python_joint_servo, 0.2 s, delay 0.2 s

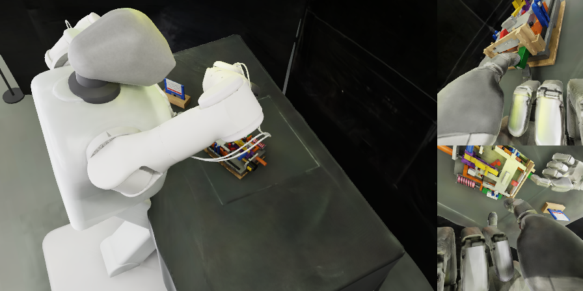R joints 132 -15 -43 105 -41 5 -39, 427 5 212, -7 -8 -99, -100 -5 8, 24, tips -48 -79 197, -45 -109 197, -27 -77 97, -8 -80 92, 11 -86 81. L joints 46 -60 -3 116 38 -32 18, 343 83 49, 61 -79 -7, -10 2 -100, 11, tips -43 83 192, -45 103 191, -27 78 98, -5 79 94, 13 85 84. Camera -59 -776 1223, 29 53 -80, 89 -46 1
right.servo_j([2.298, -0.254, -0.744, 1.839, -0.715, 0.084, -0.689])
right.gripper.move(0.024)
right.move_thumb(-0.048, -0.079, 0.197)
right.move_index(-0.045, -0.109, 0.197)
right.move_middle(-0.027, -0.077, 0.097)
right.move_ring(-0.008, -0.080, 0.092)
right.move_little(0.011, -0.086, 0.081)
left.servo_j([0.799, -1.039, -0.059, 2.021, 0.668, -0.559, 0.305])
left.gripper.move(0.011)
left.move_thumb(-0.043, 0.083, 0.192)
left.move_index(-0.045, 0.103, 0.191)
left.move_middle(-0.027, 0.078, 0.098)
left.move_ring(-0.005, 0.079, 0.094)
left.move_little(0.013, 0.085, 0.084)

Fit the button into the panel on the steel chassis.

right.gripper.move(0.027)
right.move_thumb(-0.048, -0.080, 0.197)
right.move_index(-0.044, -0.109, 0.196)
right.move_ring(-0.008, -0.079, 0.092)
left.servo_j([0.801, -1.018, -0.054, 2.015, 0.675, -0.572, 0.311])
left.gripper.move(0.000)
